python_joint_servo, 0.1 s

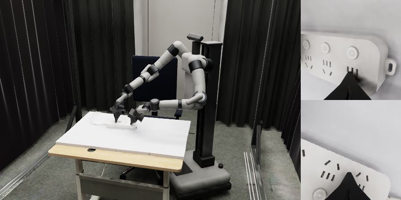R joints -44 4 -46 -53 -12 18 -44, 606 45 43, 29 47 -83, 96 -9 28, 0. L joints -16 40 -27 -104 -39 -9 -56, 512 104 42, 33 -44 -83, -75 41 -51, 0. Camera 934 1713 816, -31 -89 -34, -94 33 0
right.servo_j([-0.766, 0.065, -0.795, -0.931, -0.203, 0.307, -0.772])
right.gripper.move(0.000)
left.servo_j([-0.272, 0.705, -0.475, -1.818, -0.688, -0.158, -0.985])
left.gripper.move(0.000)

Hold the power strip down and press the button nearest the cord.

right.servo_j([-0.781, 0.058, -0.796, -0.922, -0.201, 0.316, -0.799])
left.servo_j([-0.272, 0.703, -0.480, -1.813, -0.687, -0.158, -0.995])
